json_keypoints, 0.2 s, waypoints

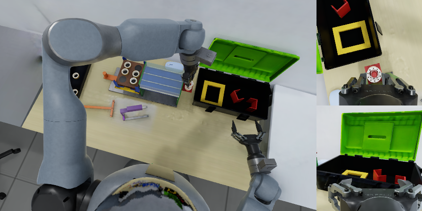R 419 -331 117, 93 27 -26, 28 -96 0, 103. L 510 -42 179, -4 -17 -98, -97 26 0, 34. Camera 124 8 948, 30 8 -95, 25 -97 0
{"right": {"points": [307.3, -362.6, 147.9, 401.6, -271.4, 116.7, 435.7, -389.8, 116.6]}, "left": {"points": [514.5, -21.2, 297.6, 483.6, -34.5, 179.3, 535.7, -48.6, 179.6]}}

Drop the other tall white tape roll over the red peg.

{"left": {"points": [514.3, -21.1, 297.2, 477.4, -32.6, 178.8, 541.6, -50.1, 179.2]}}
